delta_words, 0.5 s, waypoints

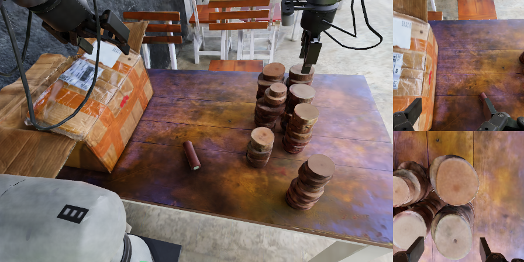R 281 406 580, 0 100 -2, 23 2 97, 78. L -219 231 449, 12 88 45, 98 -2 -22, 88. Camera 617, -8 76 65, 99 11 0

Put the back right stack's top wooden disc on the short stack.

R right 1 down 21 tipaway 1 tipright 1 close 1
